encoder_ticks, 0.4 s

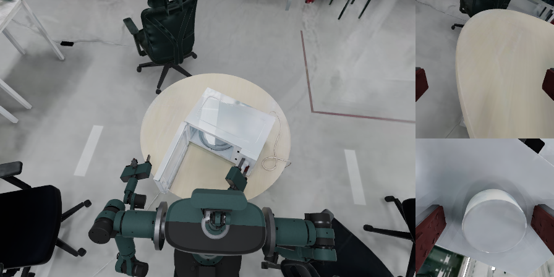R joints 95 -107 21 74 -91 -95 148, 366 -167 179, 90 -43 0, 22 46 86, 62. L joints -51 -99 106 -141 22 38 -25, 395 414 105, 92 0 -40, 14 -94 31, 86. Camera -115 38 1358, 47 0 -88, 5 -100 2
3127,836,2292,2892,1008,968,3735,62,1463,926,3253,446,2300,2477,1761,86

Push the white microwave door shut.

3115,873,2282,2942,1012,1005,3725,66,1468,931,3249,446,2296,2472,1761,86
